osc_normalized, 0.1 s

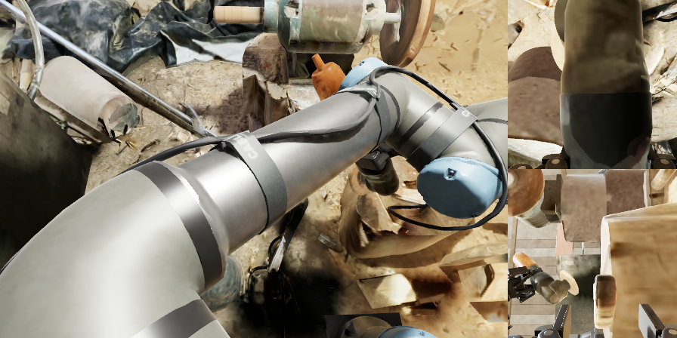R 344 -683 201, 32 95 0, 0 0 -100, 62. L 394 -234 395, 38 38 -84, -71 70 -1, 53. Camera 79 4 942, 44 -2 -90, -4 -100 1

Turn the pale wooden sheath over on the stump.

[0.000, 0.000, 0.000, 0.000, 0.000, 0.000, -0.42, 0.015, 0.013, -0.017, -0.037, 0.024, 0.182, 0.71]
